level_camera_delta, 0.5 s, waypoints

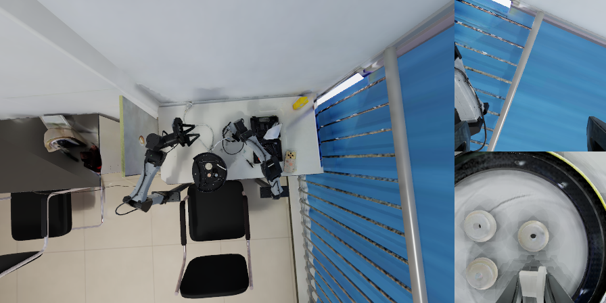R 48 1184 200, -31 93 21, 57 1 82, 16. L -165 778 140, 94 1 33, -12 -92 38, 76. Camera 1207, -1 100 5, 100 1 0

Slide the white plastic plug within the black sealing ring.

R495501500500499499513 L500500500500500500501
